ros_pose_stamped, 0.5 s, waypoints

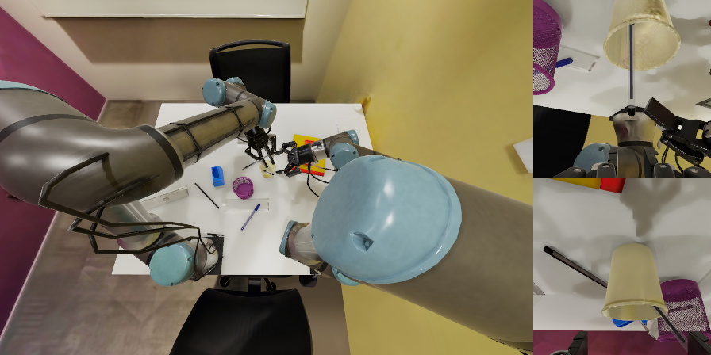R 380 -55 113, -6 86 -50, -100 -6 0, 88. L 348 -25 181, -78 -43 -46, 48 -88 0, 26. Camera 71 -14 764, 35 0 -94, 0 -100 0
right_pose: {position: {x: 0.3796, y: -0.0546, z: 0.1131}, orientation: {x: -0.632, y: 0.593, z: 0.364, w: 0.340}}
right_gripper: {position: 0.0876}
left_pose: {position: {x: 0.3478, y: -0.0254, z: 0.1811}, orientation: {x: 0.828, y: 0.214, z: -0.502, w: 0.128}}
left_gripper: {position: 0.0261}

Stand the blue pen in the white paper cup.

right_pose: {position: {x: 0.3797, y: -0.0551, z: 0.1154}, orientation: {x: -0.633, y: 0.593, z: 0.364, w: 0.340}}
left_pose: {position: {x: 0.4524, y: 0.1103, z: 0.1943}, orientation: {x: 0.890, y: 0.351, z: -0.288, w: 0.038}}
left_gripper: {position: 0.0255}
